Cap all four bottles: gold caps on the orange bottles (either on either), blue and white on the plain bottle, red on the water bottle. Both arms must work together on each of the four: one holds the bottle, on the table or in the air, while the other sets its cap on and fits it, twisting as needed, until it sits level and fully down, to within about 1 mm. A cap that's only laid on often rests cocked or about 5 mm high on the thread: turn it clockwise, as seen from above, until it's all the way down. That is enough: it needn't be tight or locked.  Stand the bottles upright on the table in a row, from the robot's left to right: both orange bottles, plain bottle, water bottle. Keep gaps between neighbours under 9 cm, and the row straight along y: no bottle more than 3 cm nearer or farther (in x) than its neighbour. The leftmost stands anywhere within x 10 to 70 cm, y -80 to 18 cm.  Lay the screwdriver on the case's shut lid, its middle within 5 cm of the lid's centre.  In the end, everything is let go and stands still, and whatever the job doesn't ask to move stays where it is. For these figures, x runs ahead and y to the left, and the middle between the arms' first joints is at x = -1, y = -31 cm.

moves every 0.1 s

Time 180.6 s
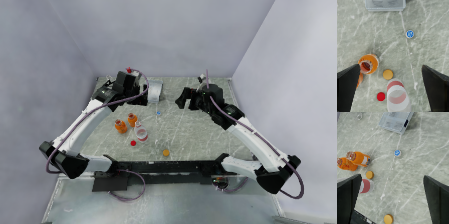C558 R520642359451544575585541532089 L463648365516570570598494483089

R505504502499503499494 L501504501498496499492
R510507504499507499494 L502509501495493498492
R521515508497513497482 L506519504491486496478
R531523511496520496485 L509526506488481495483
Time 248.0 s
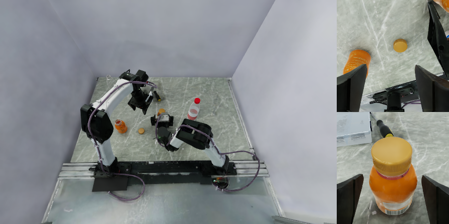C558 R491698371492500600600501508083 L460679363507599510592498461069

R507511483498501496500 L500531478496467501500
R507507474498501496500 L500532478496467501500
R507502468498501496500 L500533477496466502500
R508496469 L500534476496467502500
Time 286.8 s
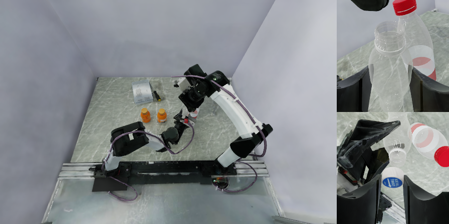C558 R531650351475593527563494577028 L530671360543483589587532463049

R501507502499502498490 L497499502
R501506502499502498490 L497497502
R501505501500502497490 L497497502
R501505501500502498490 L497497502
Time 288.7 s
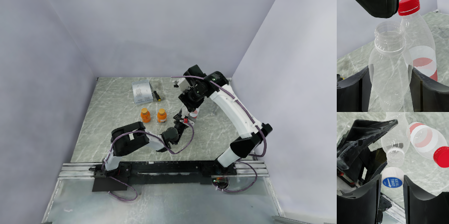C558 R531652351477593528564493576028 L529671361542483589588531465049

R500502500
R500502499
R499502499
R499502499
R499502499
R499502499
R499502499
R500506500498500499490
R500509501497499500490
R501513502497499500490
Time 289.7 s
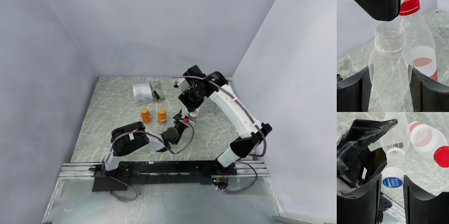C558 R531652351478594527565493576028 L529671361542483589588531465049

R501515503497499501490
R498515504498499502490
R497513506
R496511507500498503490
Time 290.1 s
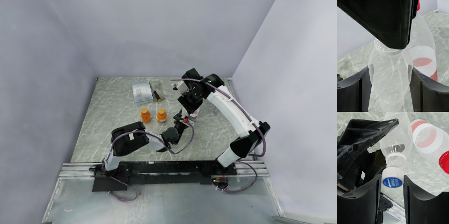C558 R531657352479595525565494576028 L529671361542483589588531465049

R496511507500498503490
R496512506
R496514504
R495514503499498502490
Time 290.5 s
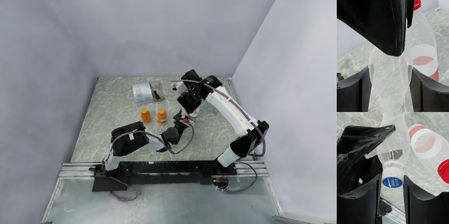C558 R530660354479594526565494576028 L528672361541484590588532466049

R495515503 L501498499
R496513502 L502495499
R497509501 L504492498502502498490
R498506501495514506490 L504488498502502496490
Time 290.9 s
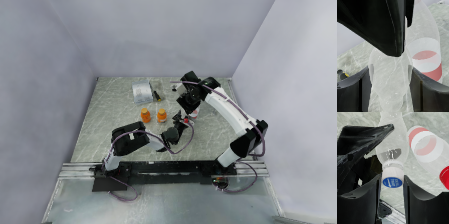C558 R530663354479594526565494575028 L528674361540487591588534466049

R498505500492530511490 L505487497502503496490
R497504500488544515490 L505487497502503496490
R497504499486552518490 L504488497502502496490
R497504500485556518490 L504488498502502496490
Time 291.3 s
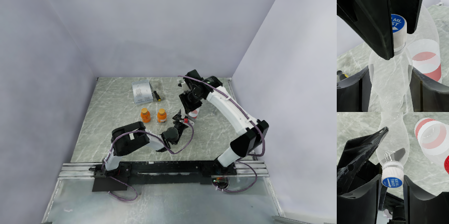C558 R529663354477594526588508547028 L528674361541486590588534466049

R497504499485558519490 L504489498502502497490
R497503499485559518490 L504490498502502497490
R498503499485560518490 L504490498502502497490
R498502498485560519490 L504489497502502497490
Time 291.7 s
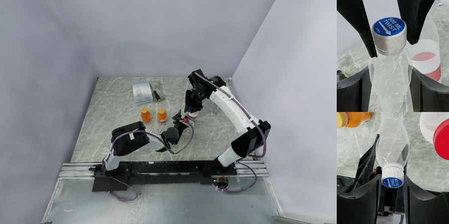C558 R528663355477593527596526494028 L528674361541486590588533466049

R498502498485561519490 L504489497502502497490
R498501498485561519490 L504489497502502497490
R500500500500500500490 L503489498502502497490
R500500500500500500490 L503489498502501498490
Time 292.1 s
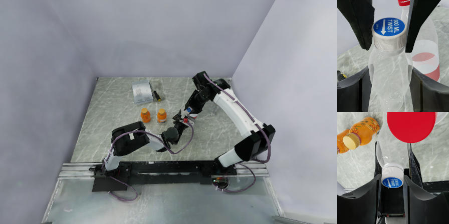C558 R528663356477593529584534457028 L528674361541486590588532465049

R501500500501493498490 L503490498502501498490
R502500501 L503490498502501498490
R502500501 L503489498502501498490
R502500501500500499514 L503489498502501498490
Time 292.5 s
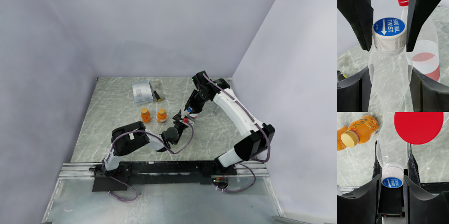C558 R528663356477593529585534460028 L528674361541486590588532465049

R502500501500500499510 L503490498502501498490
R503500501500500499521 L503490498502501498490
R503500500499499499511 L503491498
R506495496498499498509 L503493498
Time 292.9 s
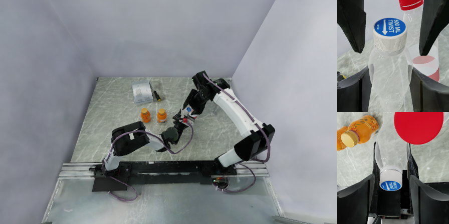C558 R528663356477593529585534460049 L528672361541484590589531465049

R509489493497499498500 L503494498
R511479491498499498500 L502496500500501500490
R511469490 L501499501498500500490
R511467490499499499500 L495501509492496496490
